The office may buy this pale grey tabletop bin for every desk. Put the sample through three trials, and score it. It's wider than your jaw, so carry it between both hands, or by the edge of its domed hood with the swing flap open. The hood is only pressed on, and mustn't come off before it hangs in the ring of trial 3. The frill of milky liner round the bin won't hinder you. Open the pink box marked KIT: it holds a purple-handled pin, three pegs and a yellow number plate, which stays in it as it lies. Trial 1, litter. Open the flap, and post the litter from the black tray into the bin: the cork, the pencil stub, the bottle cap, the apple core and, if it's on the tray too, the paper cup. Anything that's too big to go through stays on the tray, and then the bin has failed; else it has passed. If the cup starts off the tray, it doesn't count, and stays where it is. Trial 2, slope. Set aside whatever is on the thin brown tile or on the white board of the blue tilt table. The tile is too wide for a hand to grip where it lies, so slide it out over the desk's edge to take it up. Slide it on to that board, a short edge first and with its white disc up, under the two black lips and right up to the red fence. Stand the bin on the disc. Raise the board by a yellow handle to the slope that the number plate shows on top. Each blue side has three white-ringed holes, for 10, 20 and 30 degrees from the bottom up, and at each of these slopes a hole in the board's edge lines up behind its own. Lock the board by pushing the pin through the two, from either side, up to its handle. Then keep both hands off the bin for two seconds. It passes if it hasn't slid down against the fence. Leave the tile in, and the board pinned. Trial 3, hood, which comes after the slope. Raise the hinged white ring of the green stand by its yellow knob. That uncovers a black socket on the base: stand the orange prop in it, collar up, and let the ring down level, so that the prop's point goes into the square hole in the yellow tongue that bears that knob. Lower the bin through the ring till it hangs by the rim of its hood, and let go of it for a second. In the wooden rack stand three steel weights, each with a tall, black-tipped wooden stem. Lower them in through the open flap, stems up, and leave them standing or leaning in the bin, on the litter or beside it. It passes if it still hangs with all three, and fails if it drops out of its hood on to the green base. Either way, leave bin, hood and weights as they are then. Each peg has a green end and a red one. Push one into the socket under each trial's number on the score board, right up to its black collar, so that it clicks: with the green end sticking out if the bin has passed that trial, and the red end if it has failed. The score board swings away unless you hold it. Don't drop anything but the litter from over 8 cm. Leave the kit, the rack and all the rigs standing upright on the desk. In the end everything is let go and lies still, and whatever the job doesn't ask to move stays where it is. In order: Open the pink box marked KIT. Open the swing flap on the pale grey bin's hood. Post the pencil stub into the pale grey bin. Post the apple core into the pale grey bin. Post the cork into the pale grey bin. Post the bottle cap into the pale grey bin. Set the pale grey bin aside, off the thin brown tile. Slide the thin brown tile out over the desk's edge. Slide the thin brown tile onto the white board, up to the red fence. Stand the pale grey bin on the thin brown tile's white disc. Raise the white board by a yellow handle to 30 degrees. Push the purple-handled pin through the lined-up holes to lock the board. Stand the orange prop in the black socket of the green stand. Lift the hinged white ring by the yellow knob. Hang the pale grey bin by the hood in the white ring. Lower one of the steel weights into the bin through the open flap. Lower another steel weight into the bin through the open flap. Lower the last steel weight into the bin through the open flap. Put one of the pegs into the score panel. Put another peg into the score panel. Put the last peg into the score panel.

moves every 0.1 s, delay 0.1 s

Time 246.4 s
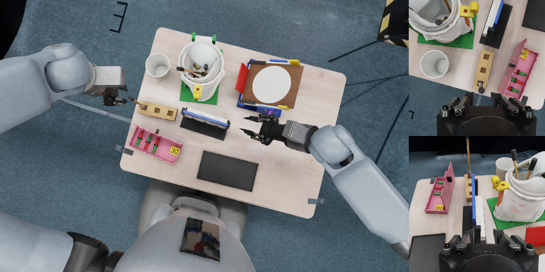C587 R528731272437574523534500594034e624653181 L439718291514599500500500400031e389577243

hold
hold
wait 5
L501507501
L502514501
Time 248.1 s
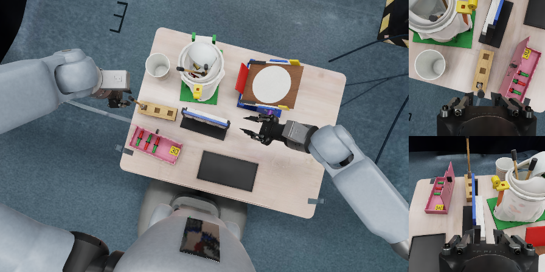C587 R528731272437574523534500594034e624653181 L441725291514599500500500400031e388582248

L501507502
L500505502
L500503502500499500468
L500501503500499500468
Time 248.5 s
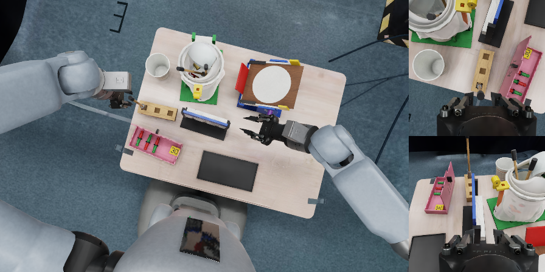C587 R528731272437574523534500594034e624653181 L441727291514599500500500400022e388583250

L500500503500500500479
L499500502500500500488
L499500502500500500488
L499500502500500500488
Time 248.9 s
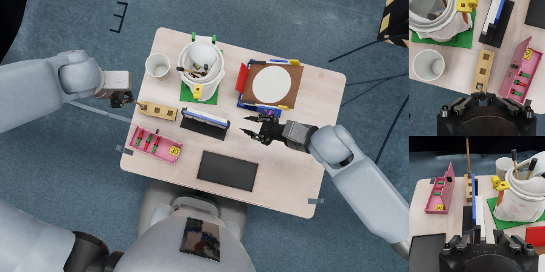C587 R528731272437574523534500594034e624653181 L441727291514599499500499400013e389583250

L499500502
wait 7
L500494500
L500488500
L501484501
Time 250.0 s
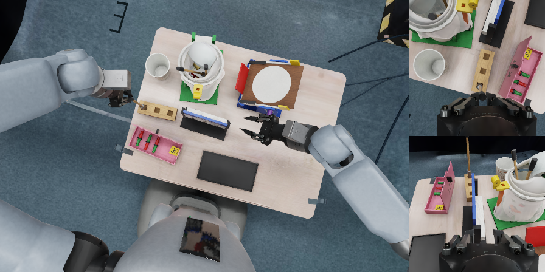C587 R528731272437574523534500594034e624653181 L441726292514599499500499400013e389583249

L501484499
L501481499
L501478499
L510475502
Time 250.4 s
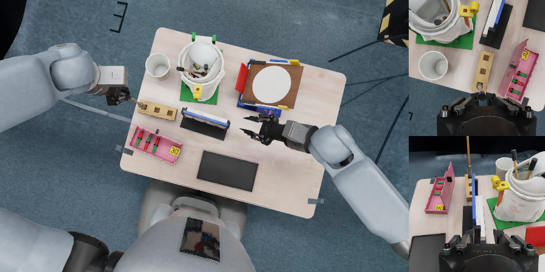C587 R528731272437574523534500594034e624653181 L441717292514599499500500400013e389578245

L518473504
L530469508
L536466511
L540463515
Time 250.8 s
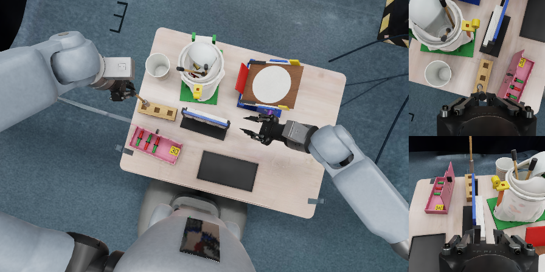C587 R528731272437574523534500594034e624653181 L451706294514599499500499400013e395572244

L540463515e536476500
L540462515e540474498
L538462515
L537461517
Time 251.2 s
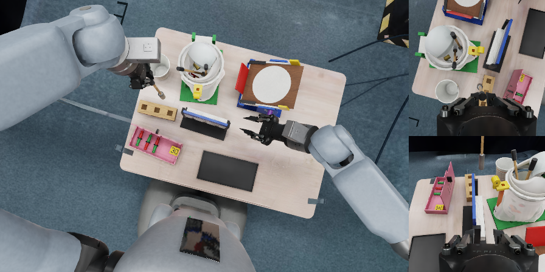C587 R528731272437574523534500594034e624653181 L467691299514599498500499400013e408564244

L537460517
L538464522e543484497
L540469526e548487501
L529480525
